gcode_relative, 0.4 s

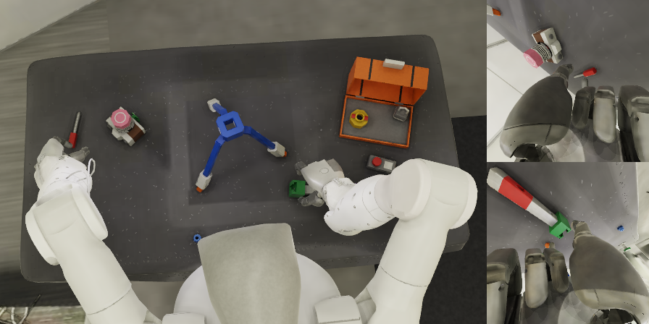R 361 -159 68, -2 16 -99, -100 8 3, 59, tips -55 -63 199, -52 -131 198, -23 -77 97, -4 -81 91, 15 -88 82. L 518 422 79, 27 -31 -91, 37 91 -20, 35, tips -46 75 198, -44 120 197, -21 75 100, -1 76 94, 18 83 84. Camera 75 26 1538, 24 -2 -97, -10 -100 0

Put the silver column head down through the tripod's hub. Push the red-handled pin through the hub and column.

T1 G91 G1 X0.0 Y0.0 Z0.0 A0.0 B0.0 C0.0 S61.0
T2 G91 G1 X7.1 Y12.0 Z-11.5 A2.5 B-4.1 C2.5 S37.9
